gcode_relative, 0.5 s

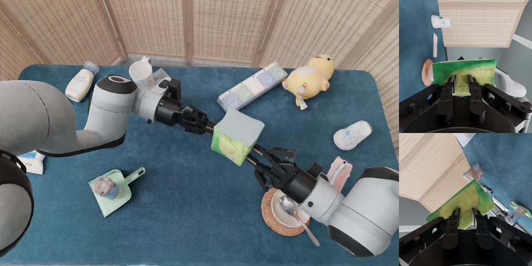R 448 -148 206, 58 81 -9, -60 35 -72, 24. L 511 -35 208, -32 -95 -1, 1 -2 100, 25. Camera 246 -8 838, 37 1 -93, 7 -100 1

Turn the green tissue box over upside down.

T1 G91 G1 X2.7 Y-1.8 Z-14.4 A-5.0 B-17.5 C10.5 S23.6
T2 G91 G1 X2.9 Y-1.7 Z-11.9 A-5.1 B-16.4 C-8.3 S24.9
